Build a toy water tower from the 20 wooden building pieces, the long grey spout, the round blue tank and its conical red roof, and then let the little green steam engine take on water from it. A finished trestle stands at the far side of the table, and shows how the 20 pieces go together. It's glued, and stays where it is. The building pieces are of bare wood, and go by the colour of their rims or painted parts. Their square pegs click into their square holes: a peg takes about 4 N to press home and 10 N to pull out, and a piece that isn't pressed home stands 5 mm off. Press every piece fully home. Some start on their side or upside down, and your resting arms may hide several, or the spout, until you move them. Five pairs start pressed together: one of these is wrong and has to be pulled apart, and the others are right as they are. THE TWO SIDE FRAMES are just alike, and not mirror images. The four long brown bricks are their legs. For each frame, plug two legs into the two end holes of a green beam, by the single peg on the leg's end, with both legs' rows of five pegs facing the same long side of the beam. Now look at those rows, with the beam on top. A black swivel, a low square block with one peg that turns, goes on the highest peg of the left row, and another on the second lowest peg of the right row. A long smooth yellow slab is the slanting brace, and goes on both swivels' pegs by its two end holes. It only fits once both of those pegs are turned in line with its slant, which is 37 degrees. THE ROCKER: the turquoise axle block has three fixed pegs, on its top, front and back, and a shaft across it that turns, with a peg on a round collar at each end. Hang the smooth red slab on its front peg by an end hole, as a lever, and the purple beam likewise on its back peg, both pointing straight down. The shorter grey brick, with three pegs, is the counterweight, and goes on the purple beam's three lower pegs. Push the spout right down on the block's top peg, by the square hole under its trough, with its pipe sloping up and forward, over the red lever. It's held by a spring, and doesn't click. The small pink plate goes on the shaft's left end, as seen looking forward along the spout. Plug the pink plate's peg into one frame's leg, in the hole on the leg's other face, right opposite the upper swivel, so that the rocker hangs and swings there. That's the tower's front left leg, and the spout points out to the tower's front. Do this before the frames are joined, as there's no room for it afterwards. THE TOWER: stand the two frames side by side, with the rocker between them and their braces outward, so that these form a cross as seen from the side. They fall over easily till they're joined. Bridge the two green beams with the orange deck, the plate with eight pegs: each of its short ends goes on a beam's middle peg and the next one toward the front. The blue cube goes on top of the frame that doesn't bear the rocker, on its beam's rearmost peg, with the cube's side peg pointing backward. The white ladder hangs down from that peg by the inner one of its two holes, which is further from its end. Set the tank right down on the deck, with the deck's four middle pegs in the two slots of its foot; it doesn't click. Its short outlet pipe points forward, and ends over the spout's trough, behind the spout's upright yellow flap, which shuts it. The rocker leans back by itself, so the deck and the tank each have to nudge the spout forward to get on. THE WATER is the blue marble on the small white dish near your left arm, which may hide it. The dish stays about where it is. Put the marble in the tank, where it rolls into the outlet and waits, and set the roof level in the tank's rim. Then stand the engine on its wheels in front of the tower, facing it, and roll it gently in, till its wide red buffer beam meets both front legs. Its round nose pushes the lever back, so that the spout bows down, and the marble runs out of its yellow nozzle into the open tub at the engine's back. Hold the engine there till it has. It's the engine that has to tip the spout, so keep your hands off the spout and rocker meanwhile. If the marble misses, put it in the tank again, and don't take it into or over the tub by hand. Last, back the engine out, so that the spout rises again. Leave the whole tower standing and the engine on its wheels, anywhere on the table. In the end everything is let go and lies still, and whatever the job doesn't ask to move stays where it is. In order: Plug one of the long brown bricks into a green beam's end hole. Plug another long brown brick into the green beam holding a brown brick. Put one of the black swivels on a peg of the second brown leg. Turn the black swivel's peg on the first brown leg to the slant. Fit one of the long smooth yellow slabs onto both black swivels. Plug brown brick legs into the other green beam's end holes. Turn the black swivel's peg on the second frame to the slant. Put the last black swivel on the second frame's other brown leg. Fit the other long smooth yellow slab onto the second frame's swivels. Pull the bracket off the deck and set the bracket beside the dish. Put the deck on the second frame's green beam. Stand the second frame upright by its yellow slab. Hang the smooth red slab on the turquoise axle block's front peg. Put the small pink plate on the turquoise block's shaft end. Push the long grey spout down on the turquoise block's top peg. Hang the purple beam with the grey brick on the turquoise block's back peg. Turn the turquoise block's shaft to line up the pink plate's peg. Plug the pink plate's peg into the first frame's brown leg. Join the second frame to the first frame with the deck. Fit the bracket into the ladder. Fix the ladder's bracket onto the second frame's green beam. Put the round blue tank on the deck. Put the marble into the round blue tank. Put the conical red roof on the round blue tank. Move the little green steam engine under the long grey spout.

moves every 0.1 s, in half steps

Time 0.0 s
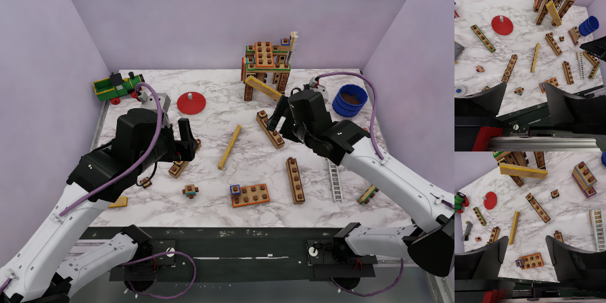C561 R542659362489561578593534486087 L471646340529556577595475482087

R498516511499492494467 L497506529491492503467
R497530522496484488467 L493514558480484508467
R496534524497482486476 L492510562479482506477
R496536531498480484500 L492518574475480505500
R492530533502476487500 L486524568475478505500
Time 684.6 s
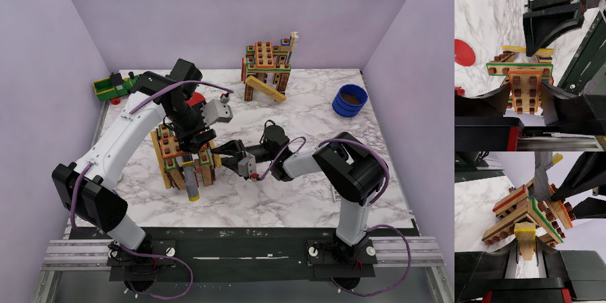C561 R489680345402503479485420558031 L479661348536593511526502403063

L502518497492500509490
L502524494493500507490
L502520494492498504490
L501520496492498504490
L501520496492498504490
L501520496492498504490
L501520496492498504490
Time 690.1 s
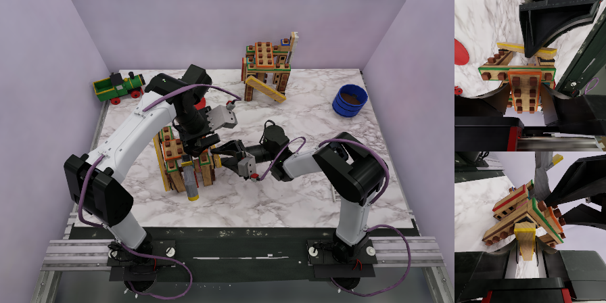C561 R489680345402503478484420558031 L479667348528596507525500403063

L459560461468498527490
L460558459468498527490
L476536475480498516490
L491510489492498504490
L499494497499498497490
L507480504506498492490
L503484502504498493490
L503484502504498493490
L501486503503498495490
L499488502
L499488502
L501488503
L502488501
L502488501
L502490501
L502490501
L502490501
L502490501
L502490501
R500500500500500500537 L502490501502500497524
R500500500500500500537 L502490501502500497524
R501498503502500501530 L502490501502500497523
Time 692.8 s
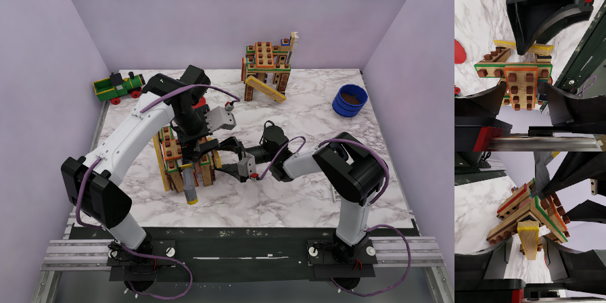C561 R489682345402504478483423561067 L478666346528596506525499403086

R497488505509500504500 L508498513
R497492505508500503500 L507498512
R498492503 L505498511
R498494503 L504498508
R498496503 L503498507
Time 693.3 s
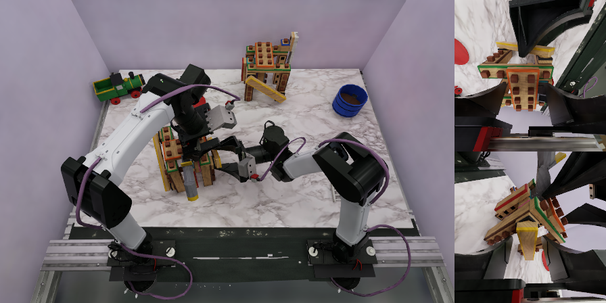C561 R489681345402504478484421559067 L479666347529595507525500403086

R498496503 L504500505
R499496502
R499496502
hold
hold
hold
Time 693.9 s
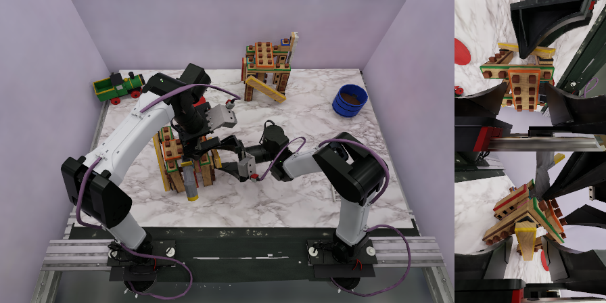C561 R489681345402504478484420558067 L479665348529595508525501403086

hold
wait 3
R509500501 L496492499
R517500504 L494484498
R525498502 L494480498
R529498500 L492482494
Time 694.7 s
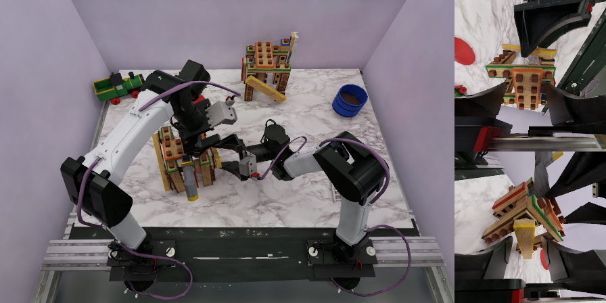C561 R490681347402504479485420558067 L480663349530595510525503403086

R535496494 L491486489
R538494487 L488488485493500503500
R545496482 L489486483494502501500
R548498482 L489484483494502501500
R553500482 L491482484
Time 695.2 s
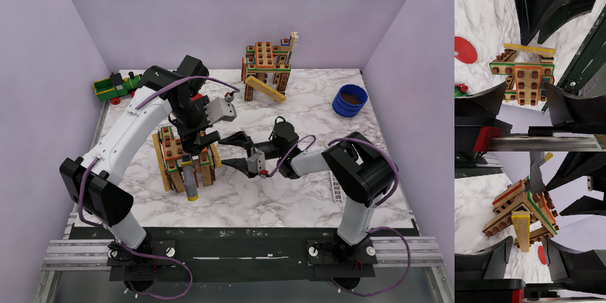C561 R496678348402503480486420558067 L479660349531594511526503403086

R555502482 L491480484494502501500
R540478486497496498518 L491480484493502503500
R523456491497494498518 L490480486493502503500
R508432491497494498513 L489482483492502504500
R501418496497494498500 L489484483492502504500
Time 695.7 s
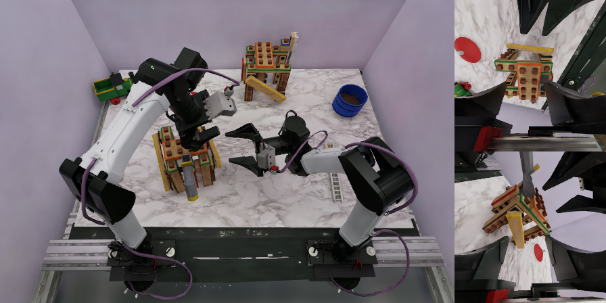C561 R501672348402503480486419557085 L479655350532594512526503403086

R500428500495496497500 L488488482492502504500
R502430497493498496500 L488488482492502504500
R506436492490498493500 L488486482492502504500
R507444490490498493500 L488488485493502503500
R503434488490498493500 L482490488496496502500
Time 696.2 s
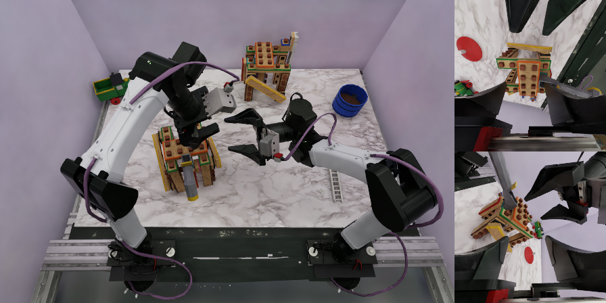C561 R501653349402502479487418555085 L479651349531594511526503404086

R502432487488500492500 L473494490496490502500
R500438486486500493500 L472492491499486502500
R492436490479504488500 L462490492503476499500
R483438496472506484500 L452486492507468497500
R468448505462510477500 L442484493511460495500
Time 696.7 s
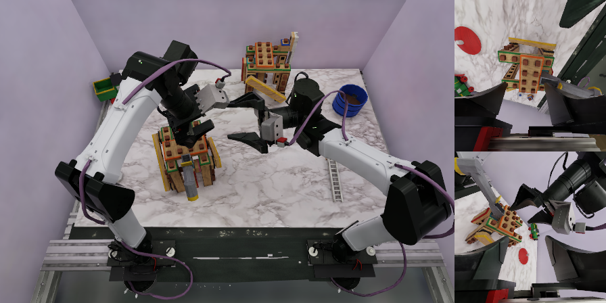C561 R499636350402503481486420558085 L474650350531594515536503407086

R460462507457514471500 L441480499515456496500
R459482504450518467500 L444484501516454494500
R461506505446520462500 L446488505515454496500
R466524501444522458500 L446492505515452496500
R472528496445522456500 L448492506518452495500
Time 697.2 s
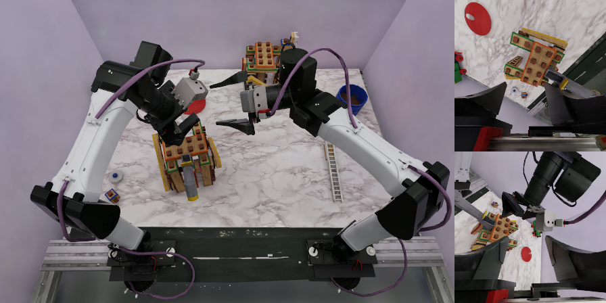C561 R492623351401512487483430570085 L465648350530591528557507418086

R482526483449522454500 L448494506519452493500
R491522474451520455500 L446494505519452493500
R502526465453520452500 L448496506520452492500
R509530458456520451500 L450500507520452492500
R519536450457520450500 L451508506518454491500
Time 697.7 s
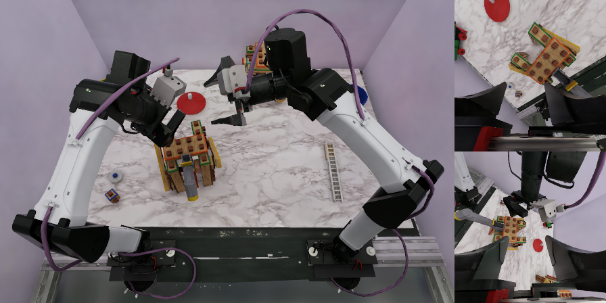C561 R489617347405531495479451584085 L455647349524586545579509439086

R528540444459520449500 L451508506521454490500
R522562457459518446500 L451514506521454490500
R512580472458518443500 L452516507521452490500
R493608496459514449500 L456514509521456490500
R481628511462510453500 L462514511520460492500
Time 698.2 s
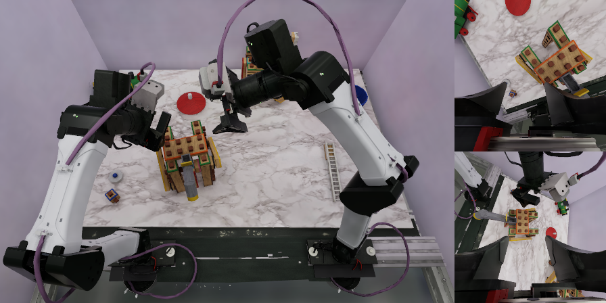C561 R490619342413550497478467592085 L448650347518581556591508460086

R476632518463506458500 L463514512520464492500
R481590511476504472500 L473508511515474496500
R478578507478502478500 L472508510515474496500
R481576504480500480500 L470510509518474495500
R470580509481500482500 L466518504516470494500
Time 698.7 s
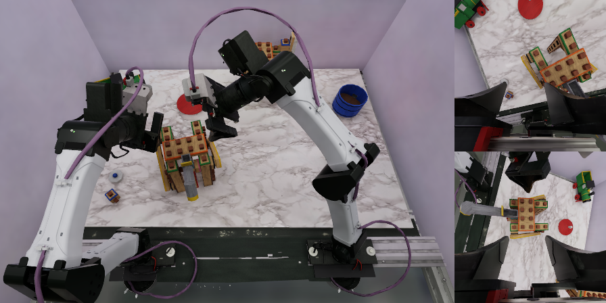C561 R486638347424564491476485596085 L443653347512576564597505475086

R467594509479500481500 L464518500519468493500
R473598504477500480500 L468514505519470493500
R477580499482500483500 L470516506518472495500
R481560497486498488500 L473512508515474496500
R484538492490498493500 L479508510513480499500
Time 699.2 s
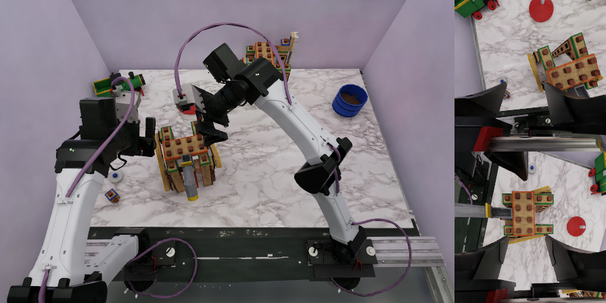C561 R482652351430570486476495597085 L439656346507571570599502489086

R486532488490498493500 L479512510511482498500
R487530487492498494500 L480518508510484499500
R486532486492498494500 L479522506510484499500
R487538484490500493500 L481520504510484499500
R484538487491500496500 L481516507510484499500
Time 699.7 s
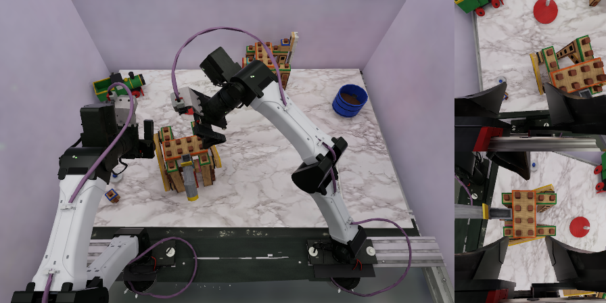C561 R481655350432572484475498597085 L438660346504569573600500495086

R485532490492500497500 L479516506510484499500
R484516492 L481518507510484499500
R485498490 L482514505509486501500
R488498489 L486508507509490501500
R490496486 L486502507508492503500
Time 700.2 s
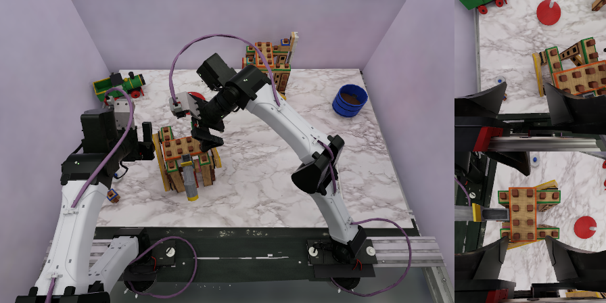C561 R480660350433572483475500597085 L436662346502567574600498499086

R493494486 L486502507506492502500
R494494487 L489504505505492503500
R494494487 L489506505505494503500
R494490487 L491504503503494502500
R497486491 L495500504
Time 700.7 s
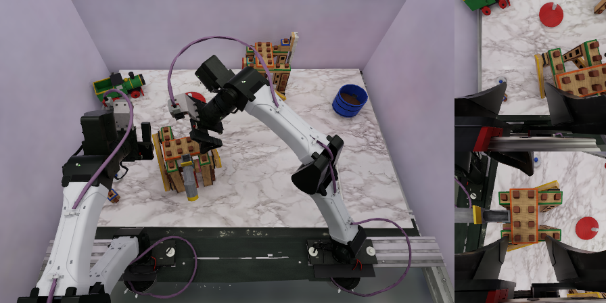C561 R479660349433572483475501597085 L435662347500566575600499501086

R499488494 L496498502
R499492497
hold
hold
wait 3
R493510496
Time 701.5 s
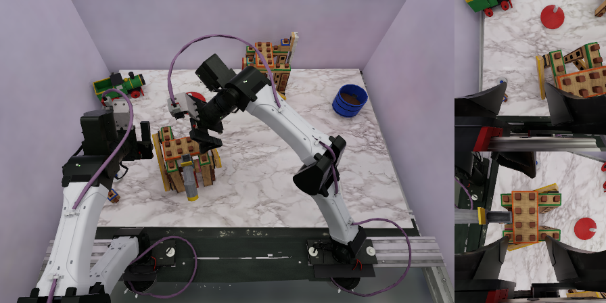C561 R479659349432572483475500597085 L435662347498565576600500502086

R487518494
R481526489501500503500
R476522489
R474512492503500507500
R474514499504500505500
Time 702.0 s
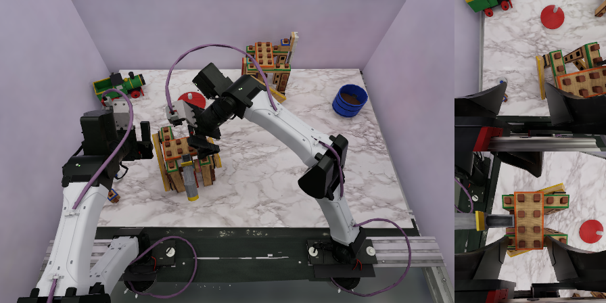C561 R477663346433572482475501597085 L435662347498565576600500502086

R476518503
R483524503
R484520502
R484516502
R485514504
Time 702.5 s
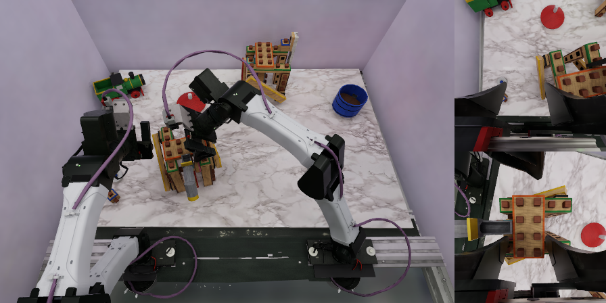C561 R474667346432571481474501597085 L435662347498565576600500502086

R488510504
R492508504
R497508505
R497508505
R499508504
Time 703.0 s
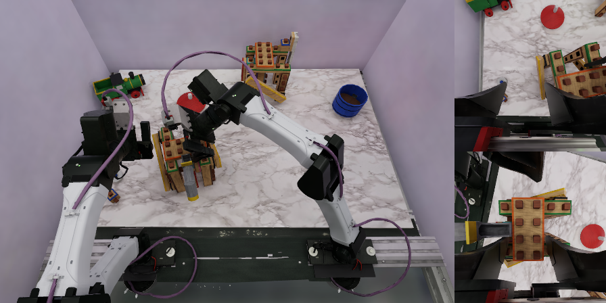C561 R473667346431570482474500597085 L435662347498565576600500502086

R499508504
R499508504
R499506504
R499504504
R501504503
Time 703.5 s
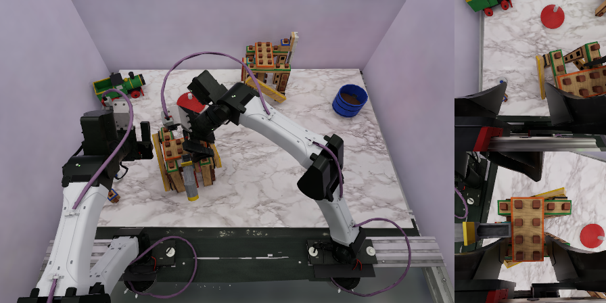C561 R473667346431571483475499597085 L435662347498565576600500502086

R501502503
R499502502
R499502502500500500460
R499502502498500499460
R499502502498500499460
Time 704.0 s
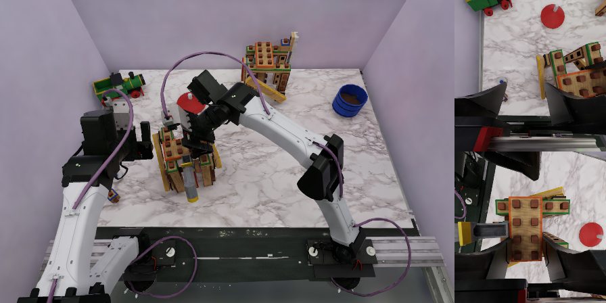C561 R473668347431571484476499597063 L435662347498565576600500502086

R499502497497498501460
R499500497497498501460
R499502497497498501460
hold
hold
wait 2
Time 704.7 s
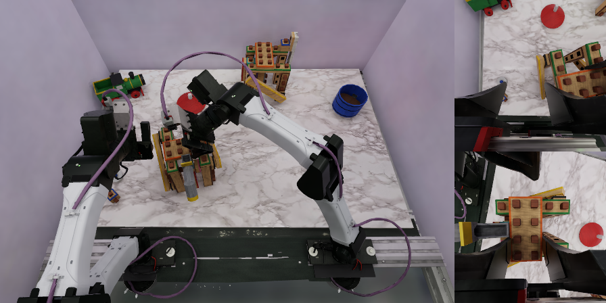C561 R473668347432571484476499597063 L435662347498565576600500502086

hold
R501484498500502500490
R503468502501504498490
R517450507501518496490
R534436510502534494490
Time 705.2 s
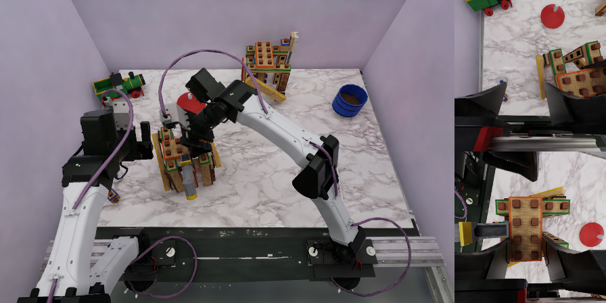C561 R473667347433572483477501597063 L435662347498565576600500502086

R549426513504550493490
R557414519508560496490
R568404521509566497490
R569392527514568504490
R564386530518568509490
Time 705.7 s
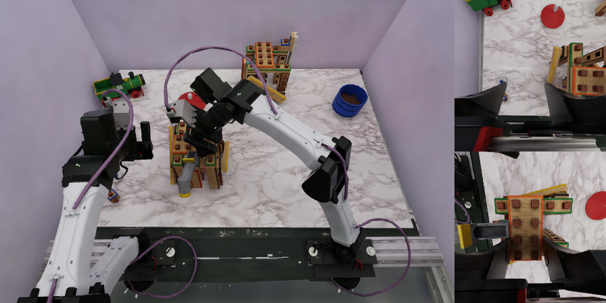C561 R482665347441581498505505600063 L435662347498565576600500502086

R558380532523568515490
R552378537524568521490
R546378540528568526490
R535382545531566530490
R529388550532566531490
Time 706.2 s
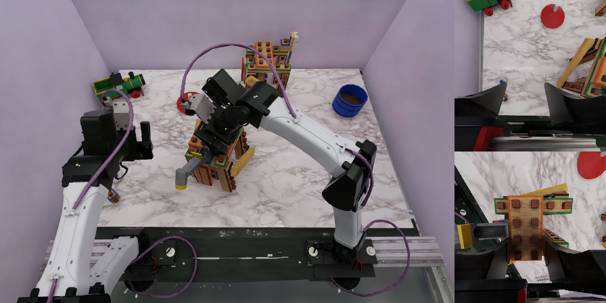C561 R493663347451586515535504594063 L435662347498565576600500502086

R526398555532566531490
R524410557533568529490
R524418557533568529490
R526422558534568528490
R527420561538568530490
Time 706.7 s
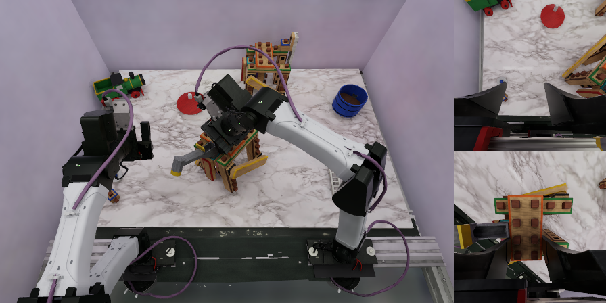C561 R500665350462587532566501576063 L435662347498565576600500502086

R528418562541568529490
R534426564542570528490
R539432564541570525490
R532432560541558522490
R530440556538548518490
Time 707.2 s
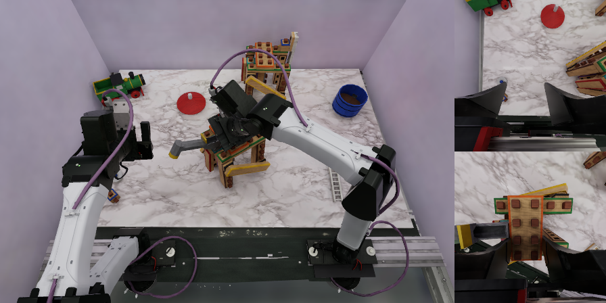C561 R504666353470583546584500554063 L435662347498565576600500502086

R526446551538540515490
R526450548536536514490
R525454545534532513490
R525458545534530510490
R526462544532530509490
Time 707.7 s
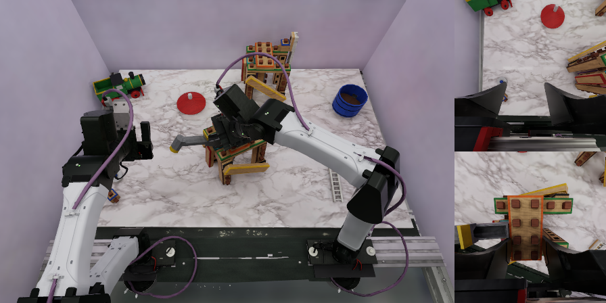C561 R505667354472581552589500546063 L435662347498565576600500502086

R526466544531530508490
R526468544531528508490
R524468543529526507490
R523466542526524508490
R523466542524522507490
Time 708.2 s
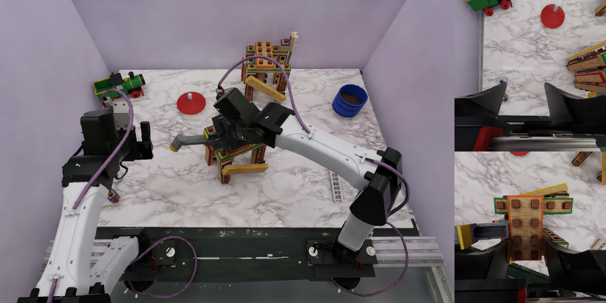C561 R505667354473579555590500543063 L435662347498565576600500502086

R524466540526522505490
R524466540526522505490
R524466540526522505490
R522466539524520504490
R519464537521516504490
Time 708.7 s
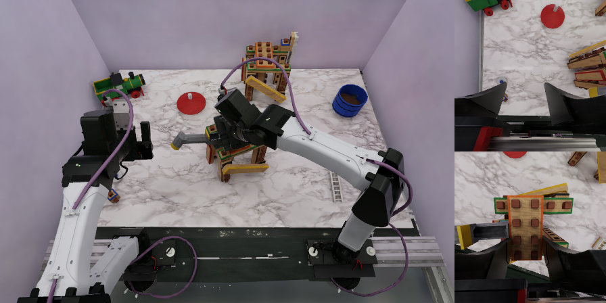C561 R507668355475578558592500540063 L435662347498565576600500502086

R514464533519514503490
R512464529519510503490
R507464522518506502490
R500466514515502503490
R495470511511500505490
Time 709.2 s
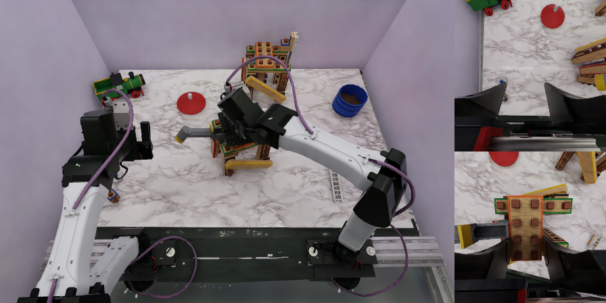C561 R510666359480575564594496533063 L435662347498565576600500502086

R488474507508496506490
R484480502506496506490
R486486500503496507490
R488490499
R493492500
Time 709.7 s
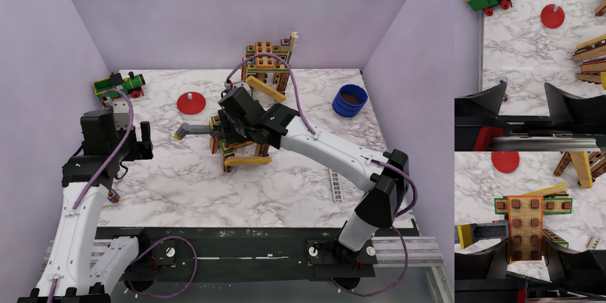C561 R509664360479572566594497533063 L435662347498565576600500502086

R494494498
R494494498
R496502499496498502490
R496508499492498502490
R496514499490498501490
R494514498490498501490
R496520499488498499490
